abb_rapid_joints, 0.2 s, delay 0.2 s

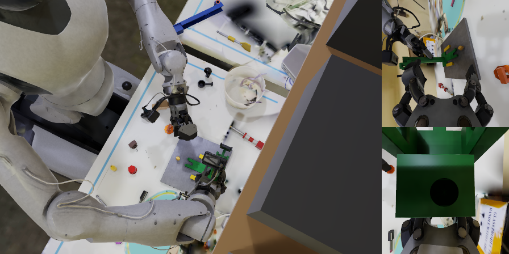R joints -7 -65 -19 -50 -41 -52 -5, 499 -59 94, -3 71 -71, 100 5 0, 31. L joints 87 -63 -52 -104 149 -19 10, 355 0 99, 53 -74 -42, -49 13 -86, 101. Camera 508 -254 1199, -13 26 -96, 90 44 0
T_ROB_R: MoveAbsJ [-7.4,-65.3,-18.8,-50.2,-41.3,-52.5,-5.4], vmax, fine, tool0;
T_ROB_R: g_MoveTo 30.9;
T_ROB_L: MoveAbsJ [86.7,-63.0,-52.4,-104.3,149.1,-19.2,9.5], vmax, fine, tool0;
T_ROB_L: g_MoveTo 100.5;

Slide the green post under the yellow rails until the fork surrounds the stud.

T_ROB_R: MoveAbsJ [-4.6,-63.7,-24.2,-55.0,-37.8,-49.1,-6.0], vmax, fine, tool0;
T_ROB_L: g_MoveTo 99.9;
